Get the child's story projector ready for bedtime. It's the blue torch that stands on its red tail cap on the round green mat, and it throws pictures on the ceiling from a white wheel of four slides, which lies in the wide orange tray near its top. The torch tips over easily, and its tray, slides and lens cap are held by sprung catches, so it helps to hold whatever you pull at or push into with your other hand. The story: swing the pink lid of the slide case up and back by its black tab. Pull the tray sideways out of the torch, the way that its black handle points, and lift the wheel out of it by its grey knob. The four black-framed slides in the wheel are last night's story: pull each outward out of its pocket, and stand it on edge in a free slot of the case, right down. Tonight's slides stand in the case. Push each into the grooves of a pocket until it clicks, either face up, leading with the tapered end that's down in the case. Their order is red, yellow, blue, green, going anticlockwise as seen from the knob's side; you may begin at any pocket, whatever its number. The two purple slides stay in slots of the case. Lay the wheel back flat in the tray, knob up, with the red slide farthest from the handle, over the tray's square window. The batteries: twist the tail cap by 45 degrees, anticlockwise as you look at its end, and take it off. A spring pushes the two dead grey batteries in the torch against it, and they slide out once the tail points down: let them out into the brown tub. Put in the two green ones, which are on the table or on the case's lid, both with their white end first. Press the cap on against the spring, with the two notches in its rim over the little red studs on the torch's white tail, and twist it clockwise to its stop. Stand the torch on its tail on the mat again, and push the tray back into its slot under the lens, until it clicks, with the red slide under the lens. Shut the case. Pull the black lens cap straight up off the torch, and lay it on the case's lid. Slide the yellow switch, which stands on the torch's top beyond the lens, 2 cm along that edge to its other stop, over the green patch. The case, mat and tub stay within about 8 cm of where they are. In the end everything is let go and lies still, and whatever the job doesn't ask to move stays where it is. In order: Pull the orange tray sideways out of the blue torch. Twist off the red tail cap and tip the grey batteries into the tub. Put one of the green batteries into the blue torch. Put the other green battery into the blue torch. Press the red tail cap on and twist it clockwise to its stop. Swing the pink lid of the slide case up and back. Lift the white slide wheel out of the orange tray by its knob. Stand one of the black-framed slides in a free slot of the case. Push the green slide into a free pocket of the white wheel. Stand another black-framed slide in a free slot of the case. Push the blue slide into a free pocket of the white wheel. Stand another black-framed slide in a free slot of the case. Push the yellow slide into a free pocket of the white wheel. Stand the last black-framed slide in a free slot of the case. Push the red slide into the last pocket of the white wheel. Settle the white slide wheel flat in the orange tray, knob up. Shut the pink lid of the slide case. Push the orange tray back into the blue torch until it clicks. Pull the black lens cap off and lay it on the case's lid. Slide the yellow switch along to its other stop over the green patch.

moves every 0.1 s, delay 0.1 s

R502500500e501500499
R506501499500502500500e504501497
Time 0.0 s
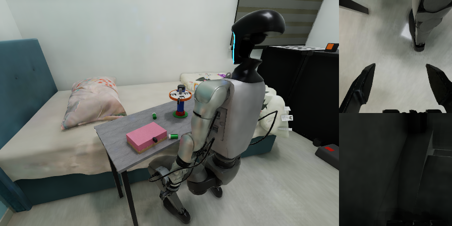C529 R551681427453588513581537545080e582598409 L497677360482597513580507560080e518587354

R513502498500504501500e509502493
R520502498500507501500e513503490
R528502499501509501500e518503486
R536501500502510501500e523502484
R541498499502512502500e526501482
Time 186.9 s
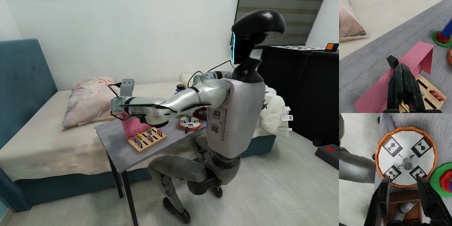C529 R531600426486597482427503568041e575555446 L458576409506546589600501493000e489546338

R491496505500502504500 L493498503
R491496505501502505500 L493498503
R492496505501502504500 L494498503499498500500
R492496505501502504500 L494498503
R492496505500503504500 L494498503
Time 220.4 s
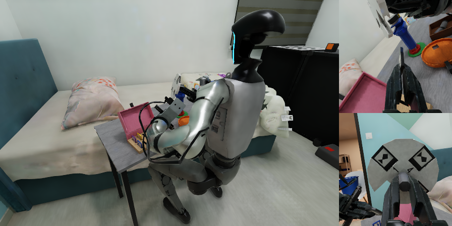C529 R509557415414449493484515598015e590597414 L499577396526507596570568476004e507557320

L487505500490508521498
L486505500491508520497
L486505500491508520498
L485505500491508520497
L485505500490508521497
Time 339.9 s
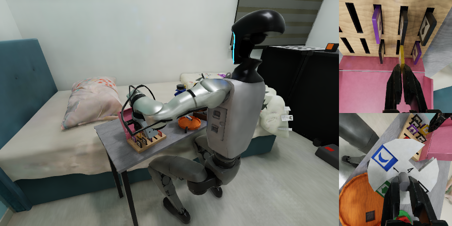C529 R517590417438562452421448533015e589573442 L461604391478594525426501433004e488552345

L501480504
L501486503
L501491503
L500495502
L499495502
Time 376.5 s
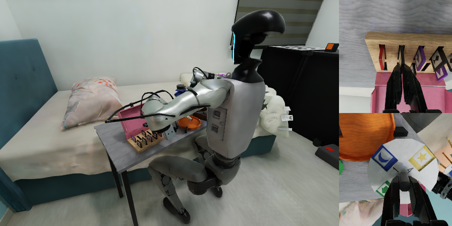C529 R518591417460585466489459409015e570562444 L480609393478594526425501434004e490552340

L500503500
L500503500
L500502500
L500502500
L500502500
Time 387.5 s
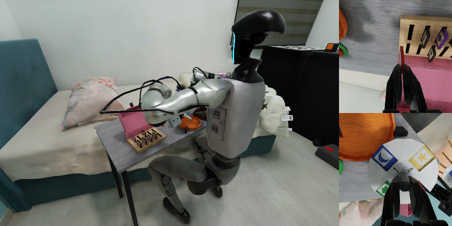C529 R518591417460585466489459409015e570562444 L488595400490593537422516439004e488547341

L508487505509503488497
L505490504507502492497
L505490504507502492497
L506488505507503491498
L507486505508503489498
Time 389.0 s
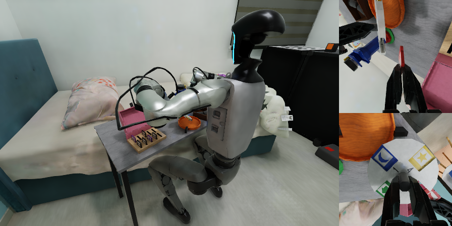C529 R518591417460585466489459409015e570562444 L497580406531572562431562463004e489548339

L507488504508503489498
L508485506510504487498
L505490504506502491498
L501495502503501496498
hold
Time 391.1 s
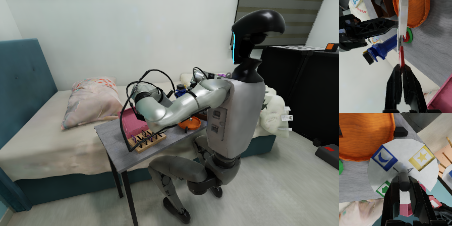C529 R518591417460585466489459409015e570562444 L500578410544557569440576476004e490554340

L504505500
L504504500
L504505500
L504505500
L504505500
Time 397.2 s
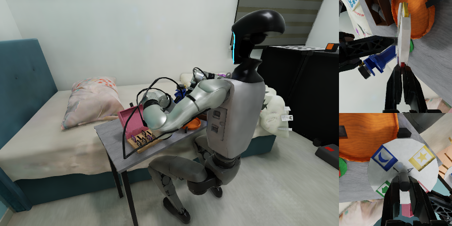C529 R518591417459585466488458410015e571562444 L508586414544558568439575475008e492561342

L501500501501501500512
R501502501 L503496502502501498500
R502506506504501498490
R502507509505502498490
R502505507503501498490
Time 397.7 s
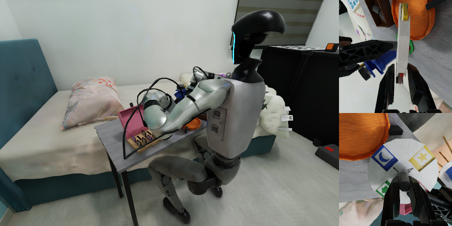C529 R517590416459584464490457410015e570562444 L509587415545558568439576475020e492562343

R502505506503501498490
R502505506503501498490
R502505505 L495495497
R501504505 L491492495
R501504505 L488489493
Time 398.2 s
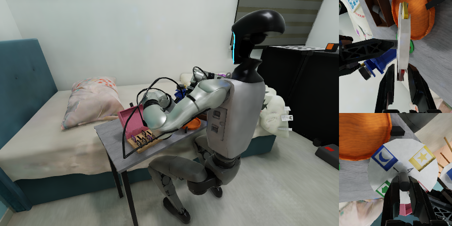C529 R517590416460584465491458410015e570561444 L508585414544558568439575475020e491560342

R501504505 L489488493
R501504505 L490489494
R501504505 L489490494
R501504505 L488490494
R501504505 L487489493
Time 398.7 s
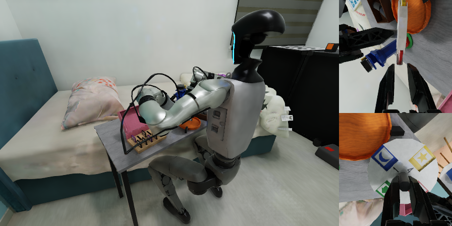C529 R517590416460584465491458410015e570561444 L503581411545558568439575475020e490556341

R501504505 L487487493500499501500
R501503505 L490489495
R501502504499506498490 L488492498501499504515
R501502504497510497490 L485494500501498507515
R501501503495513496490 L481495501500497511508
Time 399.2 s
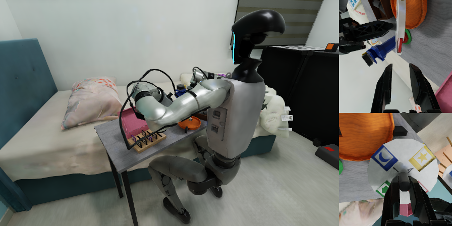C529 R517591418459586468484459410015e571561444 L499577409543560568436573476034e489553340

R501501500495509496490 L484497500499497509500
R502501500495509496490 L483499501499496510500
R502501500494510496490 L481499502499496511500
R502501501494513495490 L478498503499495514500
R501501500495510496490 L482498502499496511500
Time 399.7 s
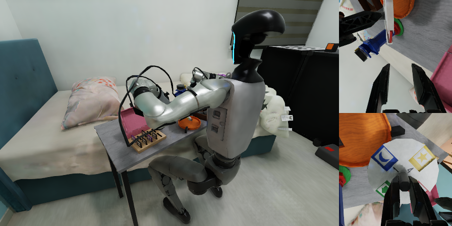C529 R517591418459585468468454417015e573562445 L493577410531566569427563472034e489550341

R502501500495510496490 L482499502499495511500
R502501501495510496490 L481498502499495512500
R502501501494512495490e508496503 L478498502499495513500
R502501501495510496490e506495503 L481498502499496511500
R502501501495510496490 L481498502499495511500
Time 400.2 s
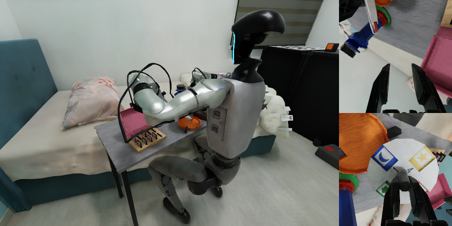C529 R518591419459586469453451426015e575562445 L486576411517571569421551467034e488548341

R502501500494510496490 L479497501499494512500
R501500501494512496490 L478497501499494513500
R502501501495511496490 L481497501499495512500
R502501501495510496490 L480496501499495512500
R502501501495510496490 L479496501499494512500
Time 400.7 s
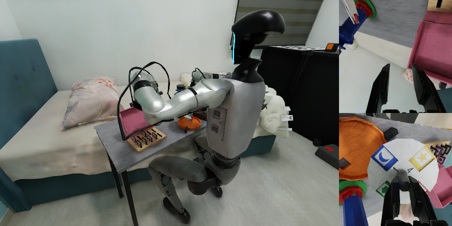C529 R518591419459586469440449438015e577561446 L479576411502573568416538461034e488547342

R502501502495511496490e506495502 L478496500499494512500
R502501502495511496490e506494502 L479497500499494511500
R503501502496511496490 L479497499498494511500
R502501500495511496490 L478497499498493512500
R502500502495511496490 L478497499498493512500
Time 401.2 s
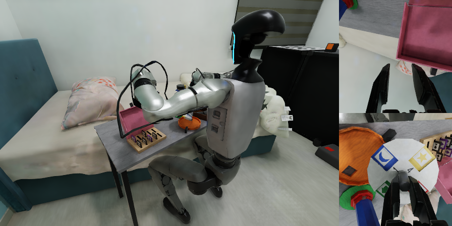C529 R519591419459586471429450451015e578560446 L472574411486574566415525454034e488547342

R503501502495511496490 L478497499499493511500
R503502502496511496490 L478497499499493511500
R503501502497511496490 L478498498499492511500
R503501502497511497490e505495501 L479498498499492510500
R503501502497511497490e505494502 L481498499499493509500
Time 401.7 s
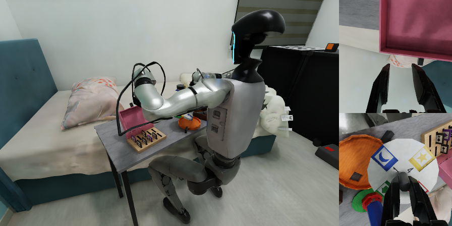C529 R519592420460587473419452466015e579560446 L464574411469572562417512445034e487546343

R503501502497508497490 L484498499499494507500
R502501500497507498490 L485499499499494507500
R502500502498507498490 L485500498500494506500
R502500502499507498490 L485500498500494506500
R502500502499506498490 L486499498500495506500
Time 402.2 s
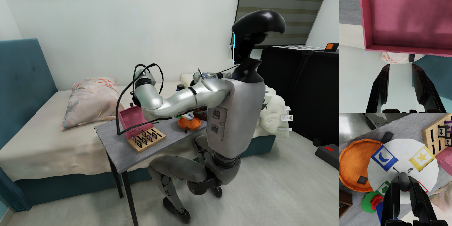C529 R520592420460588474414454477015e580559447 L459574411460570559420506440034e487547344

R502500503499506498490 L487500497499495505500
R502500503499506499490 L488500498499495505500
R502500502499505499490 L489500498500495504500
R502500502500504499490 L489500498500496504500
R501500502499504499490 L490499498500496504500
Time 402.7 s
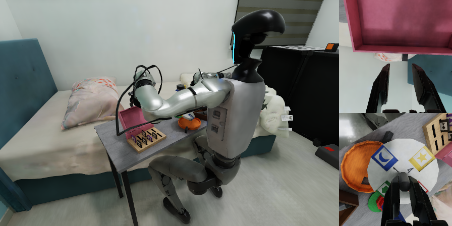C529 R521592420460589476412456484015e581558447 L456574410454568557423501436034e487548344

R501500502 L492499498499497503500
R502500502500505499490e502494501 L494499499500498502500
R503500503500508498490e503493501 L495498499
R504501503499510497490 L495498499
R504502502499509497490 L495499499
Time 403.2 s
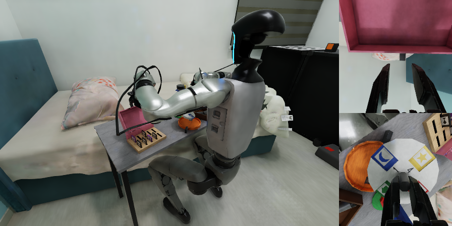C529 R522592421461589479410458491015e581557447 L455574410452568556424500435034e487548344

R504501503499508498490 L495499499
R502500503500506499490 L495499499
R502500503500506499490 L496498499
R502500503501506499490 L496498499
R503500502501506499490 L496499499
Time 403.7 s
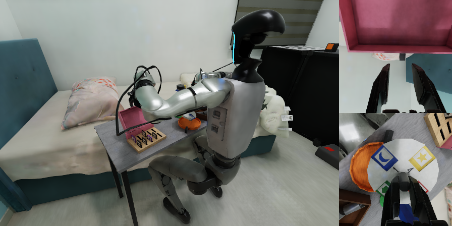C529 R523592421461590482408461501015e581556447 L455574410452568556424499435034e487548344

R503500503501506499490 L496499499
R503500503501505499490 L496498499
R502500503501505499490 L496498499
R503500503501506499490 L496499499
R503500503501506499490 L496499499
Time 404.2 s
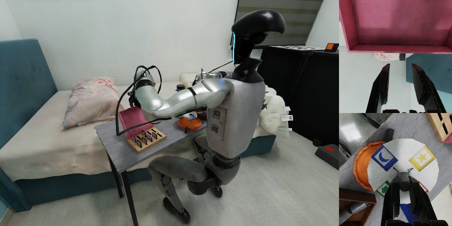C529 R524592422462591486408462508015e581556447 L455574410452568556424499435034e487548344

R502500503501505499490 L496498499
R501500503500503500490 L496498499
L496499499
L496498499
L496498499
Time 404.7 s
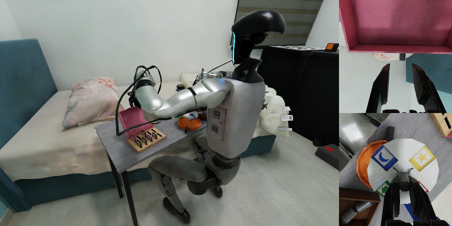C529 R525592422462592487408463511015e581556447 L455574410452568556424500435034e487548344

L496499499
L496499499
L496498499
L496498499
L496499499
L496499499
L496498499
L496498499
L496499499
R500500500e499499500 L496498499
R499500498498502500490e498499500 L496498499
R498501496496503499490e497498500 L496499499
R497502494493505499490e497496500 L496498499
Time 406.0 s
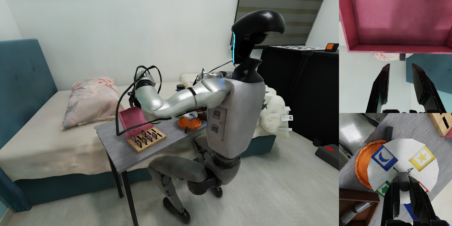C529 R524592422461591487408462514015e581555447 L455574410452568556424500435034e487548344

R496502492490506498490e496495500 L496498499
R495503492488509498490e496494500 L496498499
R495503492487511497490e495493500 L496498499
R495504493487513497490e495492500 L496498499
R495505494487515496490e494492500 L496499499
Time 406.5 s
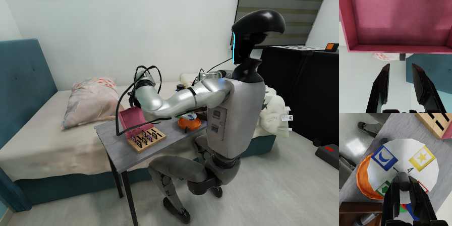C529 R521592419459589478411467531015e580553447 L455574410452568556424499435034e487548344

R496506496487517495490e494491499 L497499499
R498507498488519493490e494491499 L498499499
R500508501489520492490e494490499
R502509503490521491490e494490499
R504510505492521490490e495490499
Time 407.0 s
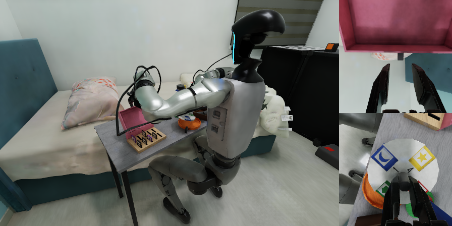C529 R520595420459588476422480559015e578549447 L454574410451567555425499434034e487548344

R507510506494521490490e495490498
R509510507496521489490e495490498
R512509507497520488490e496490498
R514508507497518488490e496491498
R515507507498516488490e497491498
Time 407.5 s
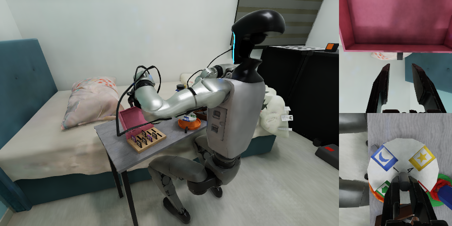C529 R523598423465592483441492580015e576545446 L454574410451567555425499434034e487548344

R515506506499515489490e497492498
R514504506500513489490e496492498
R514503503500511490490e497493498
R512502502500508492490e497494498
R510502501500506494490e498496499
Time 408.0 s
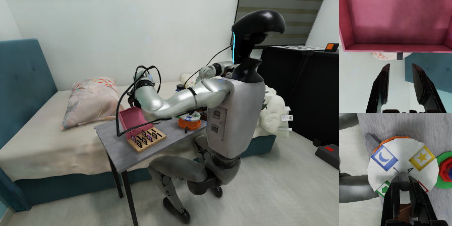C529 R528600426475596490456498590015e575542446 L454574410450567555425499434034e487548344

R506501500499504496490e498497499
R503500500499503497490e499498499
hold
hold
hold
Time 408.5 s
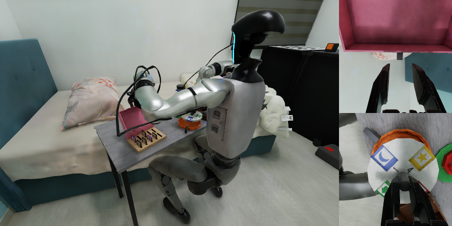C529 R529600426478597490459500591015e575541446 L454574410450567555425499434034e487548344

hold
hold
hold
hold
R497506499500498500490e497504500
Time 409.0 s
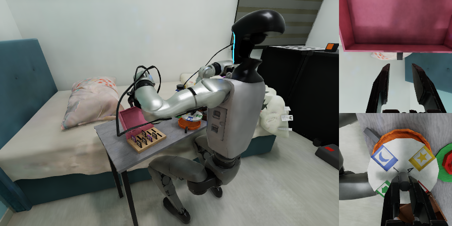C529 R529600426478597490460500591015e574542445 L454574410450567555425499434034e487548344

R492518498500495500490e491512500
R489522498500494501490e489515499
R491515502502497502490e494510500
R495505503
R498501502
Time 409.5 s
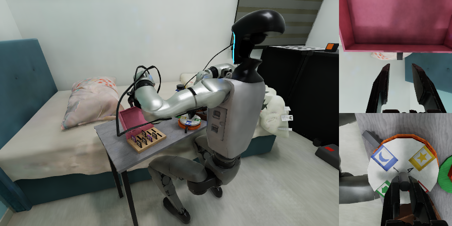C529 R527606425479597488455501589015e571545445 L454574410450567555425499434034e487548344

hold
hold
hold
hold
R500503500
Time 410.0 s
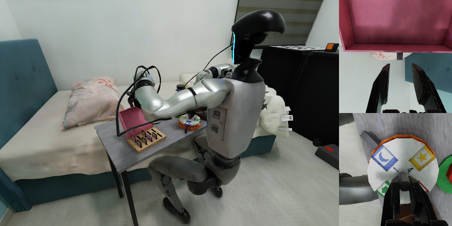C529 R527606425478597489455500589015e571545445 L454574410450567555425499434034e487548344

R500505500
R500505500
R499505500
R499504501
R499504501
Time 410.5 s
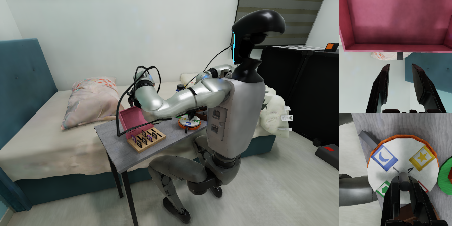C529 R527608425478597489455500589015e571546445 L454574410450567555425499434034e487548344

R500504501
R500505500
R500505500
R500505500
R500504501
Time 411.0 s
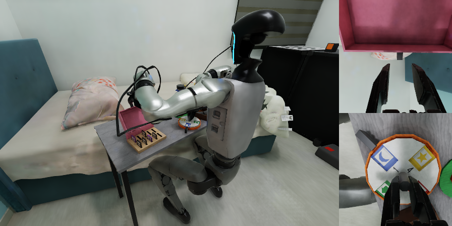C529 R527610425478597489455500589015e571547445 L454574410450567555425499434034e487548344

R500504501
R500504500
R500503500
hold
hold
